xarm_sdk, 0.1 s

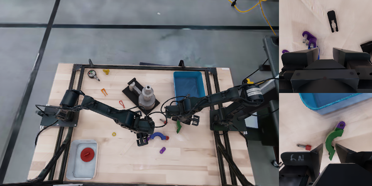R -13 -212 44, 0 -2 -100, -26 -97 2, 32. L -80 0 65, 6 -35 -94, 97 23 -2, 28. Camera -297 23 1031, 42 1 -91, 3 -100 1
right.set_servo_cartesian([-13.0, -211.7, 44.4, 179.1, -0.4, -15.0])
right.set_gripper_position(344)
left.set_servo_cartesian([-80.0, 0.5, 64.7, -178.7, 20.7, 103.7])
left.set_gripper_position(294)

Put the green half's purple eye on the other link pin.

right.set_servo_cartesian([-13.0, -211.1, 41.6, 179.0, -0.4, -14.7])
right.set_gripper_position(347)
left.set_servo_cartesian([-80.2, 0.4, 64.7, -178.7, 20.7, 103.7])
left.set_gripper_position(287)
